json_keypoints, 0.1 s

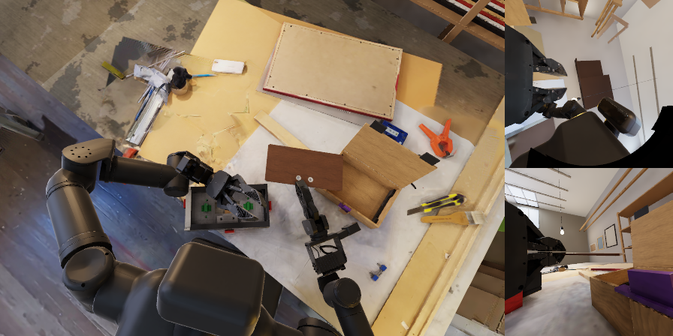R 400 -116 117, 77 63 9, 0 14 -99, 4. L 249 -21 309, -26 -83 49, -96 20 -18, 31. Camera 158 -38 957, 27 9 -96, 36 -93 1
{"right": {"points": [307.7, -192.5, 106.2, 399.8, -118.1, 128.8, 399.8, -114.8, 105.0]}, "left": {"points": [280.4, 78.2, 249.9, 224.0, -16.0, 304.7, 273.4, -26.3, 313.9]}}

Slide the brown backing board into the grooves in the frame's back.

{"right": {"points": [307.7, -192.5, 106.2, 399.8, -117.8, 126.9, 399.9, -115.1, 107.1]}, "left": {"points": [287.4, 90.5, 246.1, 286.3, -0.4, 328.4, 333.8, -0.5, 313.8]}}
